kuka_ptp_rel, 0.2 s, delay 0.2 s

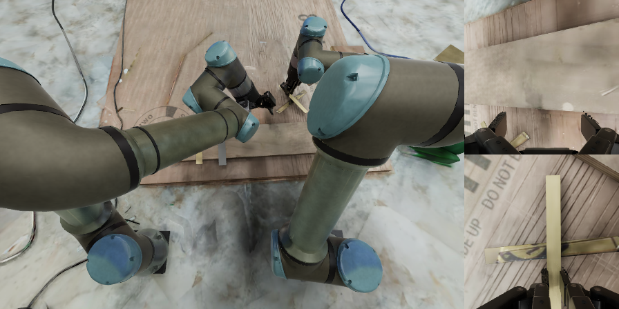R joints 84 -56 92 -127 -91 -41, 663 -245 34, 0 -1 -100, -58 81 0, 15. L joints 47 -69 106 -147 -112 -45, 492 -99 112, -4 -47 -88, 0 88 -47, 87. Camera 73 0 775, 36 1 -93, 2 -100 -1

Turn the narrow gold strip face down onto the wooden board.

R: PTP_REL {A1 -1.81, A2 -0.30, A3 -1.47, A4 5.62, A5 5.39, A6 1.69}
R: GRIP(0.0)
L: PTP_REL {A1 0.56, A2 0.37, A3 2.27, A4 -6.40, A5 -1.42, A6 -3.83}
